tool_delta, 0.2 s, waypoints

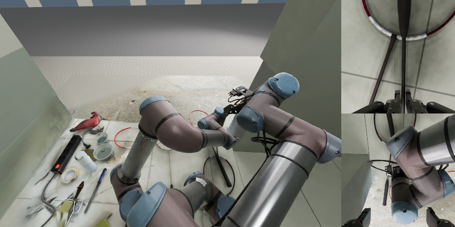R 335 495 483, 0 88 47, -100 -2 4, 88. L 322 884 572, 2 100 -4, -99 2 -14, 10. Camera 913, 2 72 70, 100 -2 0

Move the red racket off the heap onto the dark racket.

L500501496500500500517
